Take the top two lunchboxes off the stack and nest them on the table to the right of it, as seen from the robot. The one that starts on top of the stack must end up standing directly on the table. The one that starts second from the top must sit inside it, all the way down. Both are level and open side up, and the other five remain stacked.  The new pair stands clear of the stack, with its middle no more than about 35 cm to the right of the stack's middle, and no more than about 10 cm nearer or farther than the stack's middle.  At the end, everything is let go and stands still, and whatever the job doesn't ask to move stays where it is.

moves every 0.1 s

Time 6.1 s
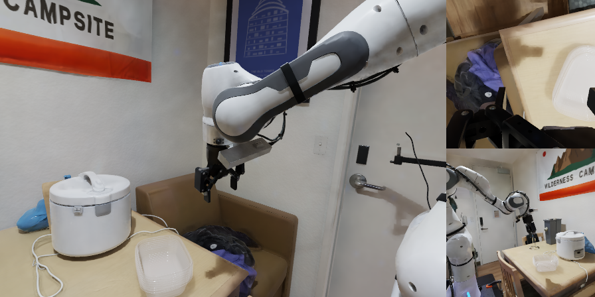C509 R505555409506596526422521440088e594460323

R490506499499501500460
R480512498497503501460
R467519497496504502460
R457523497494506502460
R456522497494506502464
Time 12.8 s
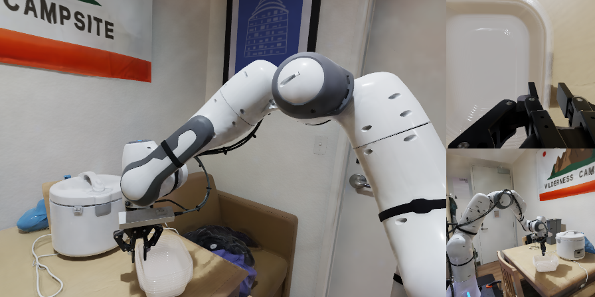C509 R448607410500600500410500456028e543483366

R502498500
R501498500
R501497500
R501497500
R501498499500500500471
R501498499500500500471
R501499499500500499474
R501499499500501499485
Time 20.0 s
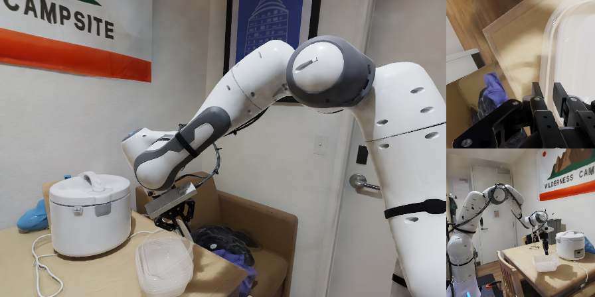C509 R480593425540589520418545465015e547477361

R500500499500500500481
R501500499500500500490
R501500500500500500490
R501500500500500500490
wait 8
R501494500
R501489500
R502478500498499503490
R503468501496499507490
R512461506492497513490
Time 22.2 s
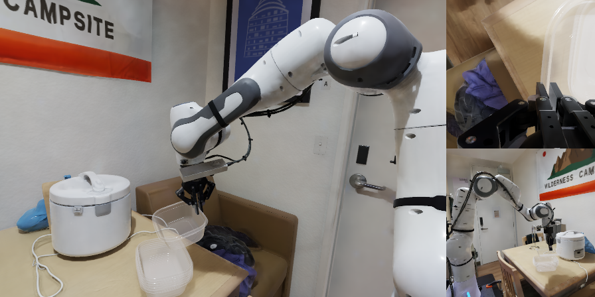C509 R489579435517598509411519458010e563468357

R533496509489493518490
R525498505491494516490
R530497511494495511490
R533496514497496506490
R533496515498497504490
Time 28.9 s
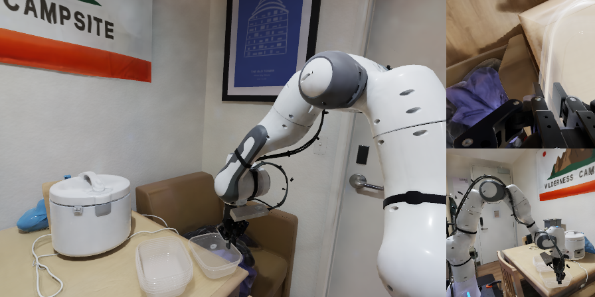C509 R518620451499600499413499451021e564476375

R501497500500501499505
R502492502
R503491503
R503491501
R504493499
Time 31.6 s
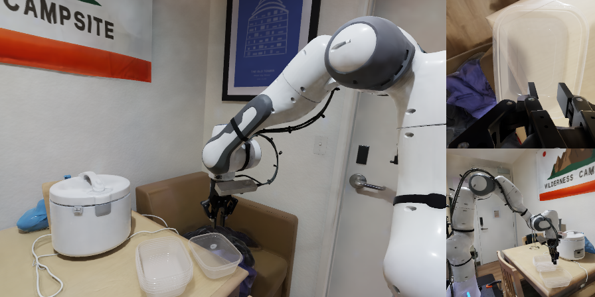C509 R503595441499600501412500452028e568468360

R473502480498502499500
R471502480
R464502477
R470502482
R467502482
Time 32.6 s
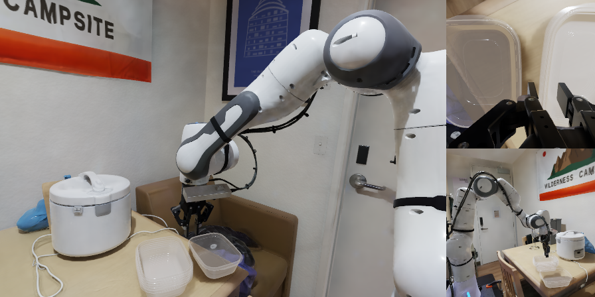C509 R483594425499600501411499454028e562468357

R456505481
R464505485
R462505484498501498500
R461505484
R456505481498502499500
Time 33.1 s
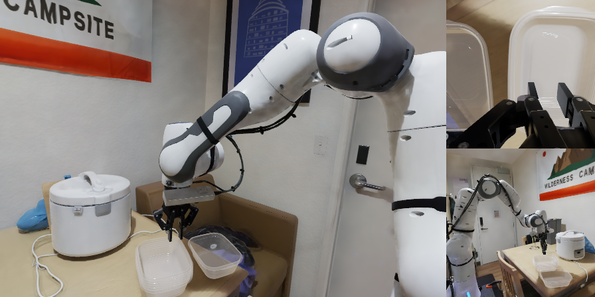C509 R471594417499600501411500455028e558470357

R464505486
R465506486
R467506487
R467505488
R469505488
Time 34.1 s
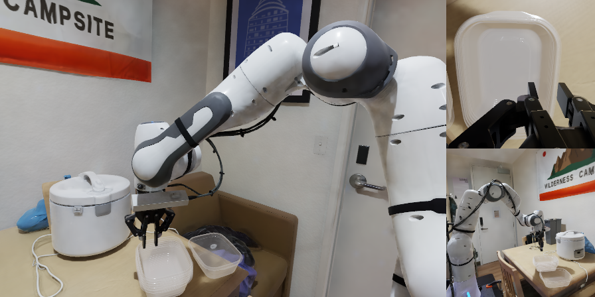C509 R456594408499600501410499456028e551473357

R482505495498501498500
R483505495
R483505496
R485505497
R488506499
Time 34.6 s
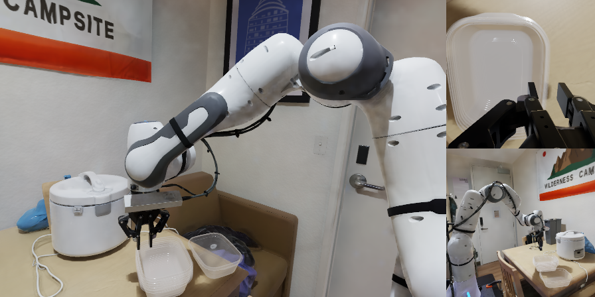C509 R453594406499600502410500456028e550474357

R490506500
R491506501
R492505501
R492505501
R492504501
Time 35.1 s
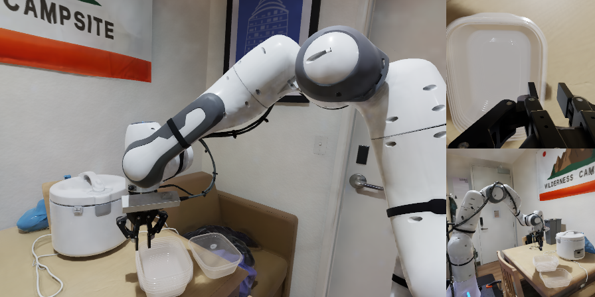C509 R452594405500600501410500456028e548475358

R494504501
R497502502
hold
hold
R502498500
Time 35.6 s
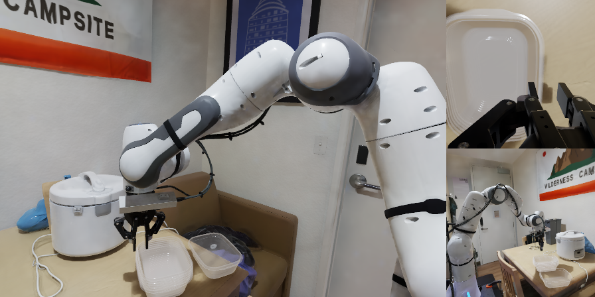C509 R450596406500600499410500457028e547477360

R502498498
R502499498
R502499498
R502499499
R502499499
R502499499
R502499499
R500505504
R497512510
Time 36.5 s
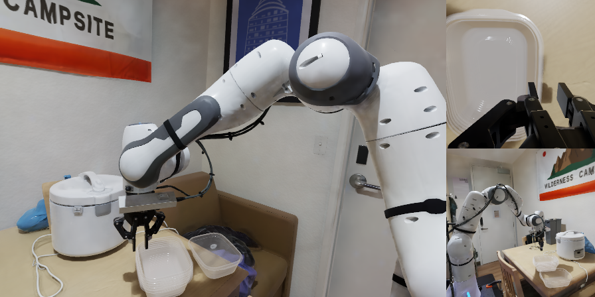C509 R450596406500600500410500457028e547477360

R495519513
R493525515
R490526515
R488525514
R488522511
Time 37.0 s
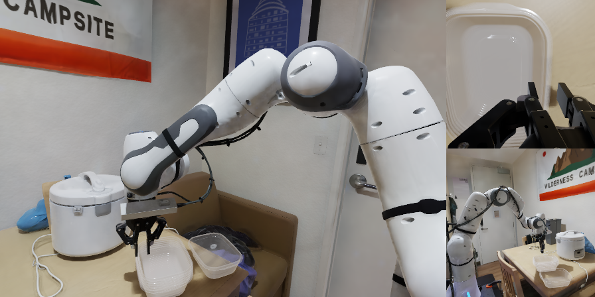C509 R451602408502600499410501457028e545480362

R489519510
R490517509
R491513508
R491513508
R491513508
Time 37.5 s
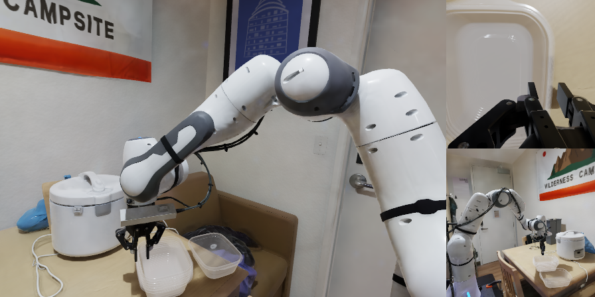C509 R450606409502600499410501457028e543482364

R491514508
R492512508
R492510508
R492508508
R492506507
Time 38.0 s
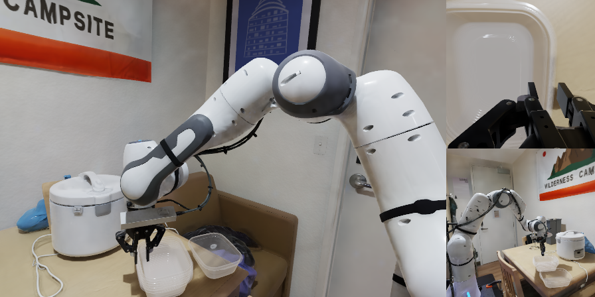C509 R450607409502600499410501457028e542482364

R492506507
R493506506
R495505504
R496503502
R498501500
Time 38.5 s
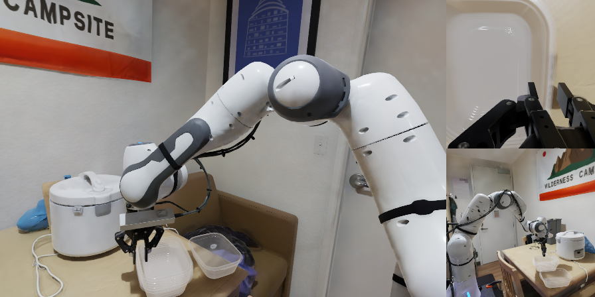C509 R448609411500600500410500457028e541484365

hold
R500498499
R501498499
R502498500
R502499500
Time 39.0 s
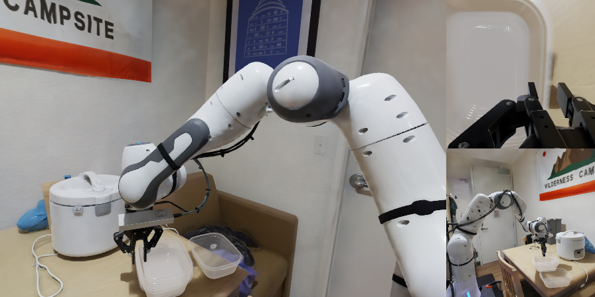C509 R448609411500600500410500457028e541484365

R502499499
R502499499
R502499499
R502499499
R502499499500500500471
R502499499500500500471
R502499499500500500474
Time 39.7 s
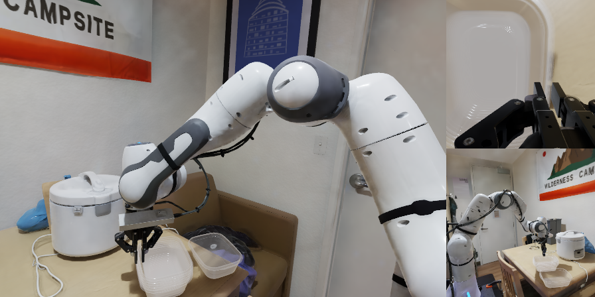C509 R448609411500600500410500456012e541484365

R502499499500500500485
R502499499500500500491
R502499499500500500491
R502499499500500500491
R502499499
R502499499
R501499499
hold
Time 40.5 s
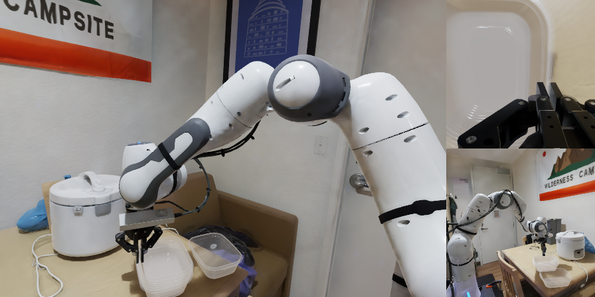C509 R448609411500600500410500456009e541484365

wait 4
R500496500
R500491500
R500481500
R500473499
R502462499
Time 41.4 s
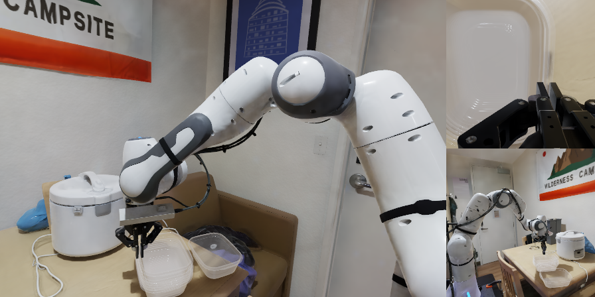C509 R448604412499600501410500456009e543482363

R503454498
R515451505
R525451511498499500491
R535465518497498500491
R543479521497498500491
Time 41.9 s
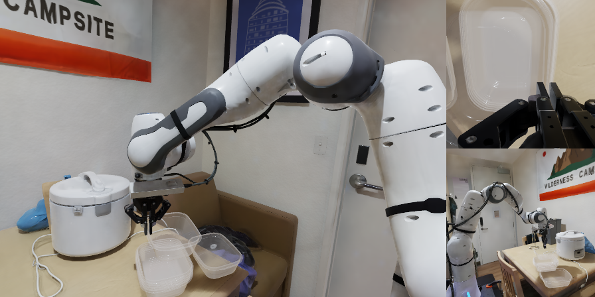C509 R454588416500600502411501455009e550475360

R545491520497498500491
R544498519497498500491
R542500519497498500491
R540499519498498501491
R539502520
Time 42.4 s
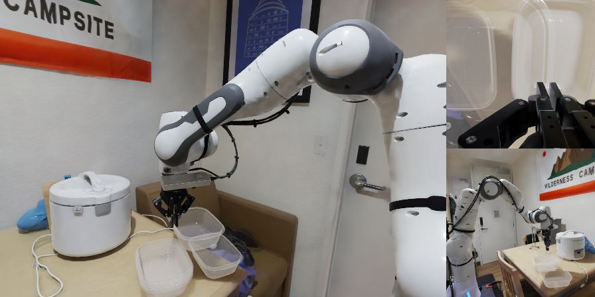C509 R470587425502600501412502453009e557471360

R538504521
R536506520
R529512517
R521516513
R514517509
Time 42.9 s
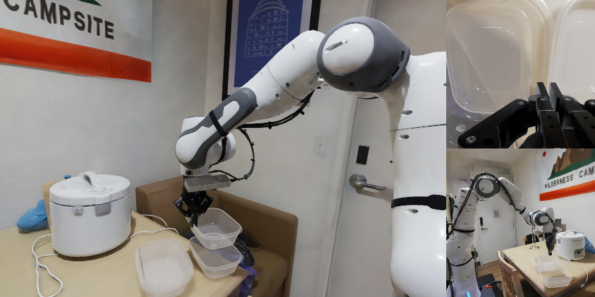C509 R485591433502600500412502452009e562469360

R508516506
R503511504
R499511504
R496511504
R495512504
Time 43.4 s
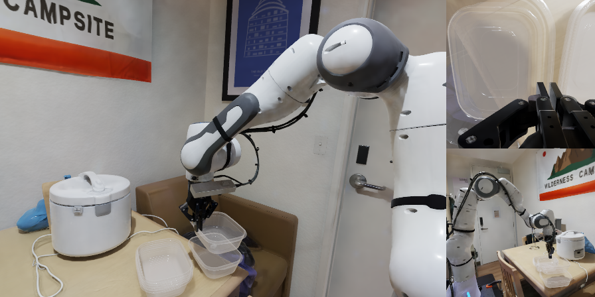C509 R489594433502600501412502452009e563469361

R495513504
R495514505
R494515505
R494513505
R493510505
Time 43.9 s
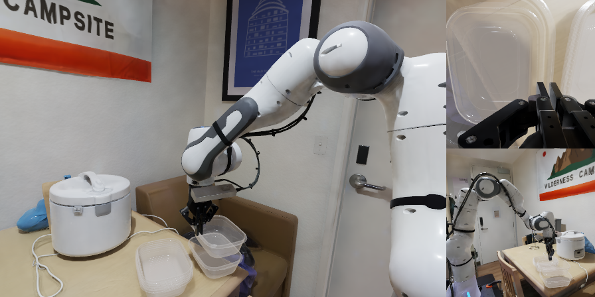C509 R489598433502600500412502452009e562470362

R493507505
R493505505
R493504505
R493504505
R494504505
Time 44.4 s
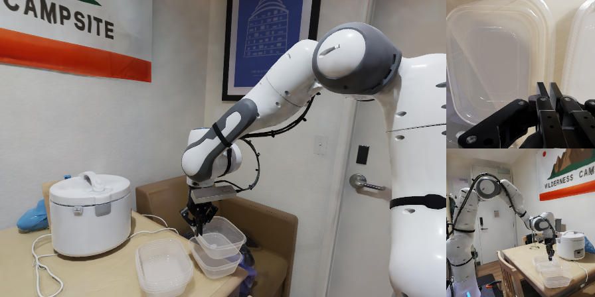C509 R489598433501600500412501452009e562470362

R495503504
R495501504
R495500503
R496499501
hold
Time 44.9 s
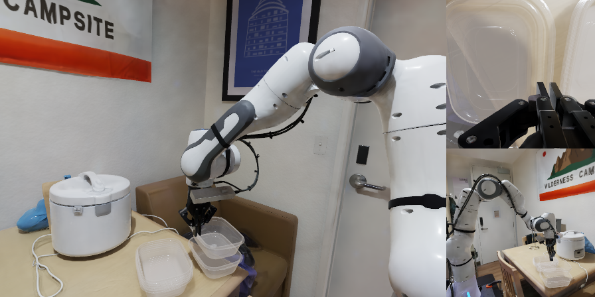C509 R487599435500600500412500452009e561471364

hold
R500499498
R501499498
R501499498
R502499498
R502499498
R502499499
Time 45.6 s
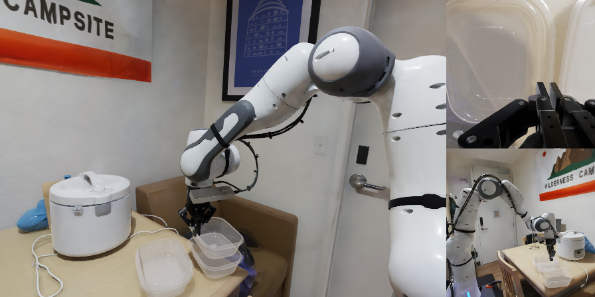C509 R487599435500600500412500452009e561471364

R502499499
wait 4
R500501501
R500504503
R500510504
R500515504500499500491
R499524503
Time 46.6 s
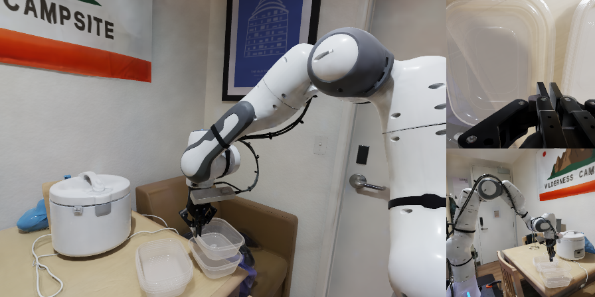C509 R488601435500600499412500452009e560472364

R498529503
R496525504
R496525505
R496522505
R497520506
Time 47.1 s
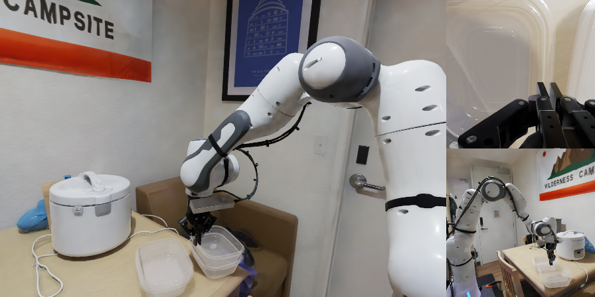C509 R488608434501600498412499452009e558474367

R497519506
R497516506
R497515506
R498514506
R498515506
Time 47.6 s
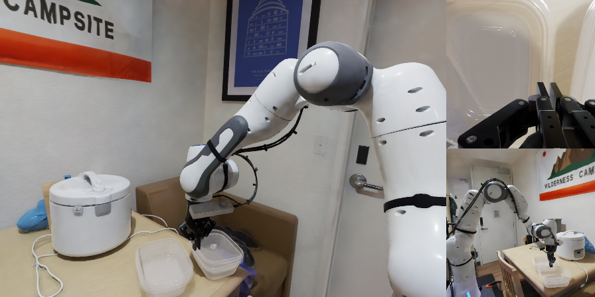C509 R488612434500600497412499452009e557476369

R498515506
R498512506
R498510506
R498507507503499500491
R498506507503499500491
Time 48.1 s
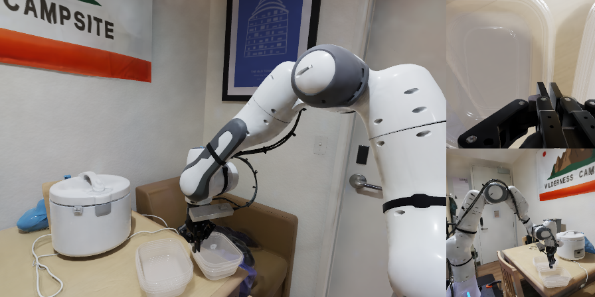C509 R488614434500600497412499452009e556477370

R498506507503499500491
R498506507503499500491
R499506506
R500505505
R500503503
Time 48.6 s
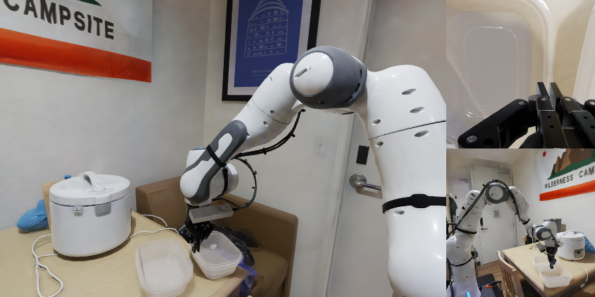C509 R487615435500600499413499451009e556477370

R500502502
hold
hold
hold
hold
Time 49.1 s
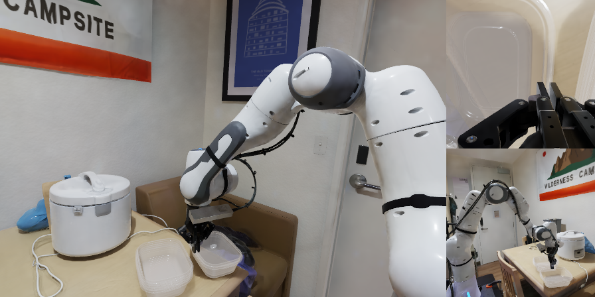C509 R487615436500600500413500451009e555478370

hold
R500500499500500500515
R500500499500500500515
R500500499500500500515
R501499499500500500506
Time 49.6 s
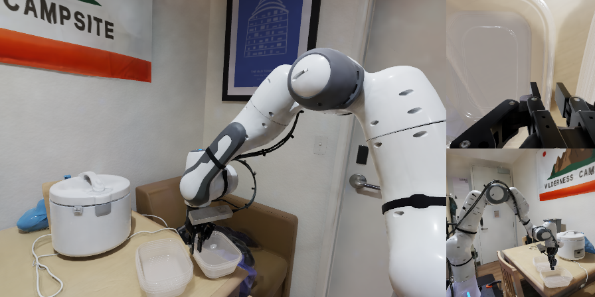C509 R487616436500600500413500451024e555478370

R501498499
R501497499
R501497499
R501497499
R501497499
R501497499
R501497499
R501490499
R501484499
R502472498
R503462496
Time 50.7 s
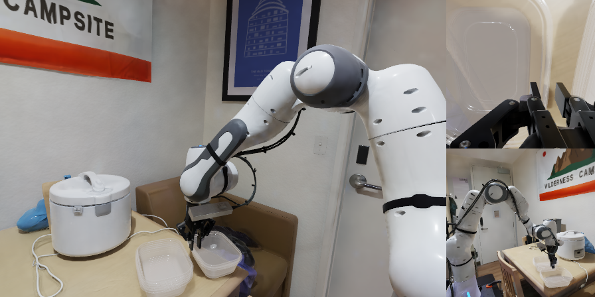C509 R486611437499600501413500451024e556476369

R506449491
R508440486
R512439478498500500540
R515441470497500500540
R518450465497500500540
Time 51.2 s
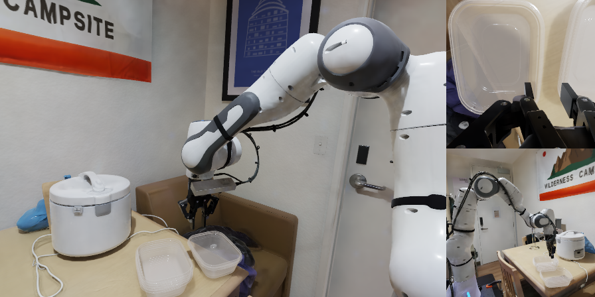C509 R488590435501600503413502451041e564469360

R519458463496500501540
R515475470497500501540
R510488477497500501532
R506498483497500501522
R503503486496500501512
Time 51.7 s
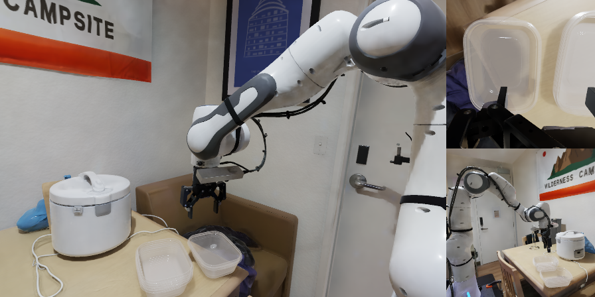C509 R492581429501600503413502451086e570464351

R501504488496500501500
R501503490496500501500
R501502492497500501500
R501500495
R501499498
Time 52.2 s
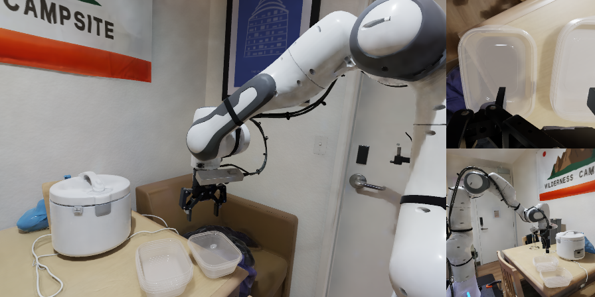C509 R492582426500600500412500453087e570464351

R502498500
R502499501
hold
hold
hold
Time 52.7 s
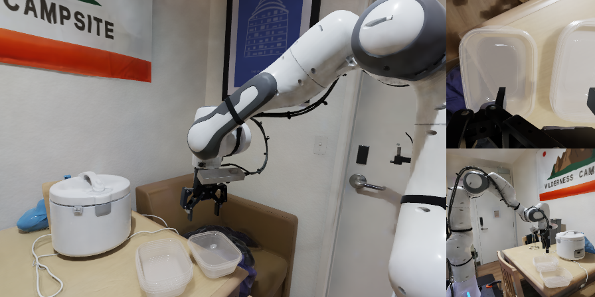C509 R493582426500600500412500452087e571464351

hold
hold
hold
hold
hold
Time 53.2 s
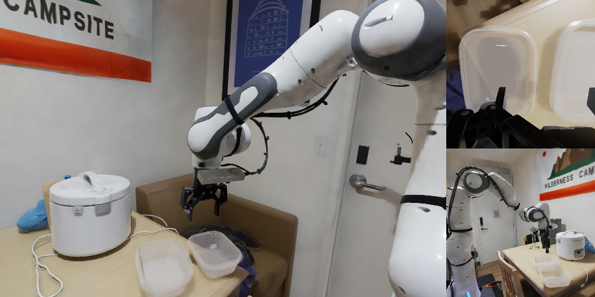C509 R493582426500600500413500452087e571464351

hold
hold
hold
hold
hold
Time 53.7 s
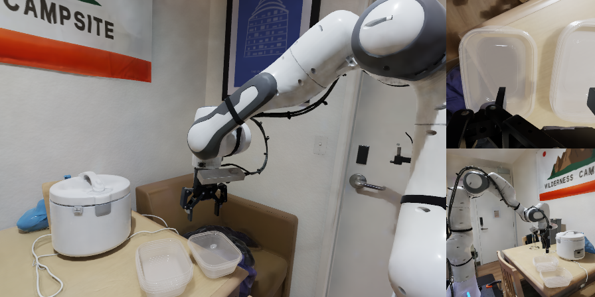C509 R493582426500600500413500452087e571464351

hold
hold
